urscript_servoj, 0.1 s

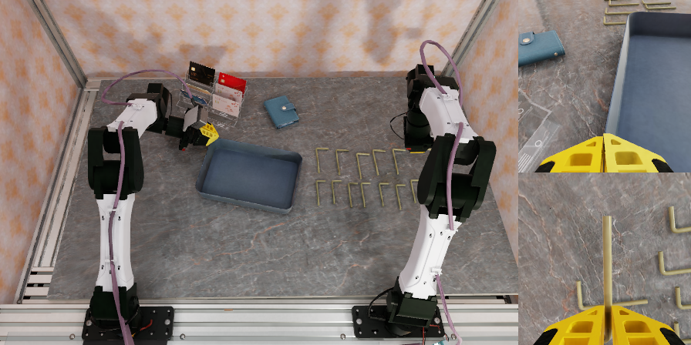R joints -8 123 106 -68 16 91, 426 -411 89, 3 -29 -96, -98 15 -8, 4. L joints 1 148 118 -57 67 88, 487 132 55, -1 -92 -38, -100 3 -3, 0. Camera -149 9 952, 50 0 -87, -1 -100 0
servoj([-0.1450, 2.1478, 1.8462, -1.1818, 0.2829, 1.5850]) # right
rq_move(243) # right
servoj([0.0173, 2.5757, 2.0524, -0.9877, 1.1777, 1.5381]) # left
rq_move(255) # left

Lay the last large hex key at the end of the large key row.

servoj([-0.2139, 2.2226, 1.8726, -1.1390, 0.3167, 1.6637]) # right
rq_move(255) # right
servoj([0.0101, 2.6173, 2.0486, -0.9847, 1.1442, 1.5447]) # left
